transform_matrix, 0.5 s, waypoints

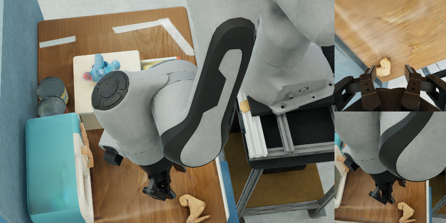R 268 232 79, -29 15 -94, -50 -87 1, 51. Camera 336 564 1039, -7 -45 -89, -99 16 0
matrix: 0.818 -0.496 -0.291 0.268 -0.472 -0.868 0.153 0.232 -0.329 0.012 -0.944 0.079; gripper: 0.051

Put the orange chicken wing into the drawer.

matrix: 0.807 -0.510 -0.298 0.268 -0.482 -0.860 0.168 0.243 -0.342 0.008 -0.940 0.072
